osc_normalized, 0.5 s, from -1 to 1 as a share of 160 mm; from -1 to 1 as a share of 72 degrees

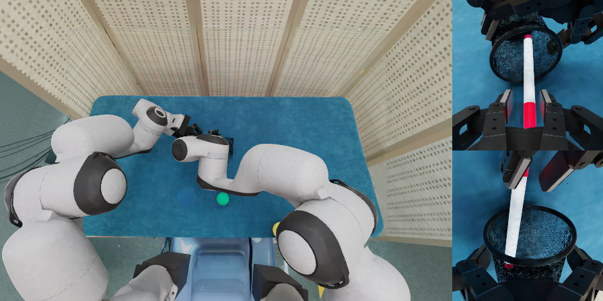R 593 81 50, 44 -30 -85, 90 7 44, 85. L 603 162 30, -13 -77 -63, -99 15 2, 32. Camera 249 7 894, 36 4 -93, 13 -99 1

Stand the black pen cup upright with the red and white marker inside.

[-0.038, -0.020, 0.000, 0.008, 0.010, 0.003, -0.99, -0.033, 0.001, -0.004, 0.001, 0.001, 0.001, 0.25]
